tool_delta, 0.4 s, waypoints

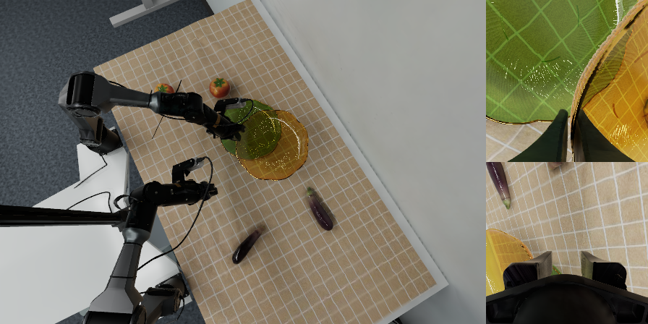R -106 777 91, 54 83 13, -82 55 -17, 35. L -21 822 285, 53 84 -11, 83 -54 -15, 3. Camera 942, 0 97 23, 100 0 0

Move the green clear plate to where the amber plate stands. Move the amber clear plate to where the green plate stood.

R544505500502504503501 L446511528499490515497
